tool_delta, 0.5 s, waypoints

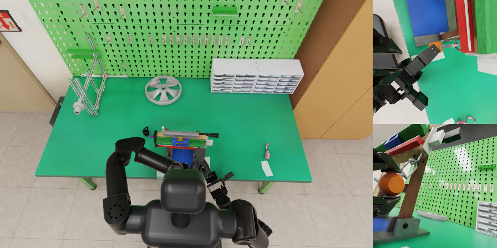R 93 1317 575, -44 -29 85, 3 94 34, 45. L 85 1238 463, 25 89 37, 94 -14 -31, 29. Camera 1428, 0 84 54, 100 0 0

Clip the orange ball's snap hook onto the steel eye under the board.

R503506505510500493488 L500500500500500500501
